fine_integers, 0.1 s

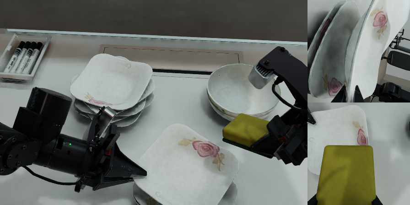R 286 -168 210, 23 49 -84, 78 -61 -14, 47. L 280 24 94, 6 -89 -45, 6 -44 89, 9. Camera -25 -28 609, 67 5 -74, 8 -100 0
28646,-16785,20953,-24581,-11486,-6092,4702,27975,2448,9401,20317,1016,210,881

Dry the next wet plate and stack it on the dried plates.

27910,-17314,20772,-24416,-11620,-4959,238,27828,2054,9678,19967,518,389,0
